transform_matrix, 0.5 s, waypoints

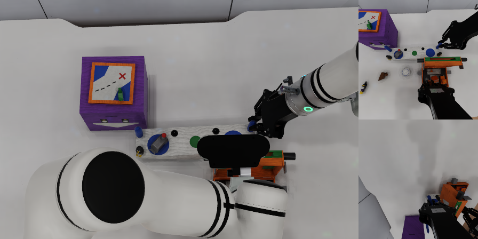R 423 -84 77, 1 42 -91, -100 3 1, 13. L 279 -19 69, 17 -1 -99, -8 -100 0, 14. Camera 162 78 931, 31 -2 -95, -8 -100 0
right matrix: -0.030 -1.000 0.008 0.423 -0.908 0.031 0.417 -0.084 -0.418 0.005 -0.909 0.077; gripper: 0.013
left matrix: 0.982 -0.075 0.172 0.279 -0.074 -0.997 -0.012 -0.019 0.172 -0.001 -0.985 0.069; gripper: 0.014

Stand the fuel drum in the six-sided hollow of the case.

right matrix: -0.037 -0.999 0.007 0.422 -0.906 0.037 0.422 -0.084 -0.422 0.009 -0.907 0.077; gripper: 0.000
left matrix: 0.982 -0.072 0.172 0.279 -0.071 -0.997 -0.012 -0.019 0.172 -0.001 -0.985 0.044; gripper: 0.000
